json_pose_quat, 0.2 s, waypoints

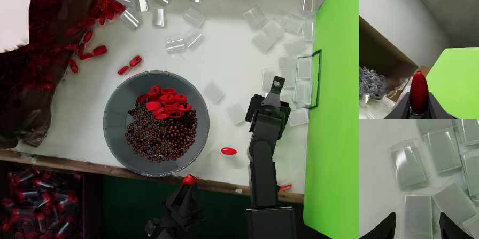R 677 -264 41, 44 -21 -87, -30 -95 8, 45. L 474 -44 226, 81 -20 55, -53 -63 56, 18. Camera 563 -22 1298, 6 0 -100, -2 -100 0
{"right": {"position": [0.677, -0.264, 0.041], "rotation": [0.077, 0.957, -0.136, 0.242], "gripper": 0.045}, "left": {"position": [0.474, -0.044, 0.226], "rotation": [0.412, 0.458, 0.117, 0.779], "gripper": 0.018}}

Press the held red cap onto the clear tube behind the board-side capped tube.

{"right": {"position": [0.678, -0.263, 0.034], "rotation": [0.077, 0.959, -0.134, 0.238]}, "left": {"position": [0.474, -0.043, 0.226], "rotation": [0.411, 0.459, 0.117, 0.779], "gripper": 0.012}}
